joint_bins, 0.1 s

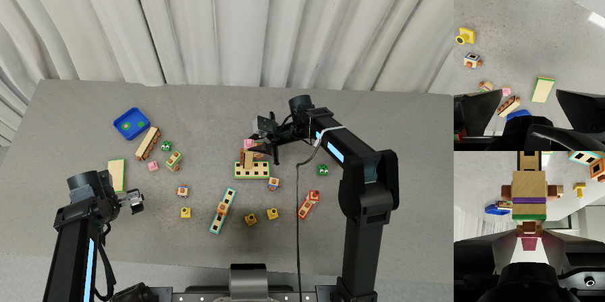R joints 9 130 95 -40 -56 -71, 440 -34 176, 0 85 -53, -100 2 3, 31. L joints 22 73 42 -39 2 4, 246 345 189, 32 12 -94, -30 95 1, 80. Camera 55 30 936, 43 1 -90, -1 -100 -2

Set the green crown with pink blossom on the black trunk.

123 128 134 116 127 120 0 136 133 117 154 135 136 248
